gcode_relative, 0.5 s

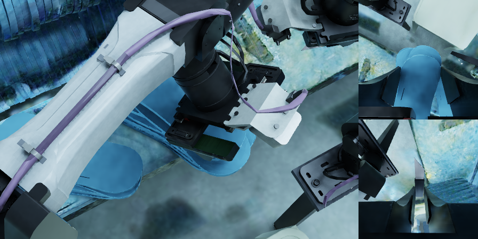R 152 -321 194, 9 1 -100, 96 -27 8, 17. L 103 -87 195, -50 -29 -82, -48 88 -3, 81. Camera -80 89 804, 34 -19 -92, -48 -88 1

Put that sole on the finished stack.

T1 G91 G1 X0.0 Y0.0 Z0.0 A0.0 B0.0 C0.0 S11.2
T2 G91 G1 X0.2 Y3.2 Z1.0 A-0.1 B0.1 C0.2 S59.5
